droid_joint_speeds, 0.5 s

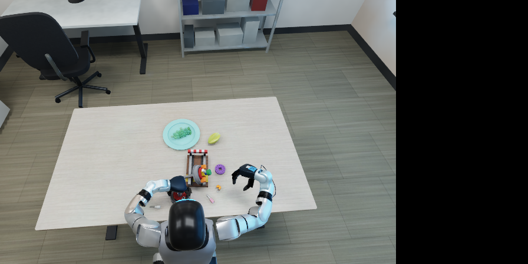R joints -27 -62 -3 38 9 -52 63, 228 -259 149, -63 53 -57, 65 76 -1, 46, tips -56 54 113, -54 108 120, -62 49 36. L joints -45 37 -44 16 44 -46 -9, 232 49 61, -12 2 -99, -7 -100 -1, 83, tips 9 32 123, 10 131 132, 42 42 54. Camera -154 -32 1215, 56 -3 -83, -7 -100 -1

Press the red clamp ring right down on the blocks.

[0.00, 0.00, 0.00, 0.00, 0.00, 0.00, 0.00, 0.50, 0.000, 0.000, 0.000, 0.000, 0.000, 0.000, 0.000, 0.000, 0.000, -0.02, 0.08, 0.05, -0.18, -0.20, 0.06, -0.21, 0.12, 0.000, 0.000, 0.000, 0.000, 0.000, 0.000, 0.000, 0.000, 0.000]
